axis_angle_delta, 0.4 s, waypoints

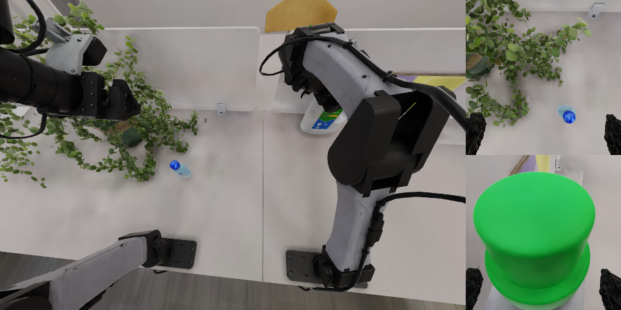R 460 -270 190, 21 -86 -46, -97 -23 -1, 93. L 276 271 303, 48 -2 -88, -2 -100 1, 94. Camera 65 -3 549, 43 8 -90, 8 -100 -5

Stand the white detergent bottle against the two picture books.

right position: 0.0 -0.2 -0.7; rotation: -0.79 0.60 -0.10 2.3; gripper: 9.4
left position: 0.0 0.0 0.0
